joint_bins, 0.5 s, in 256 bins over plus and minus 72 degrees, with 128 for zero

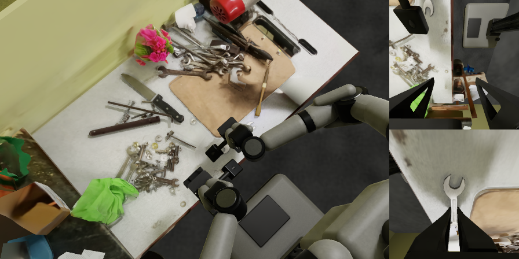R joints -38 17 -75 -96 -51 76 -85, 388 -25 12, -1 -18 -98, 100 -3 0, 12. L joints -54 74 -74 -142 -6 57 -57, 306 186 143, 1 -1 -100, -100 -2 -1, 89. Camera 240 294 1238, 21 -19 -96, -67 -74 0

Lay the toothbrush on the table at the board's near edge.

120 130 125 124 140 130 132 75 128 128 128 128 128 128 128 252
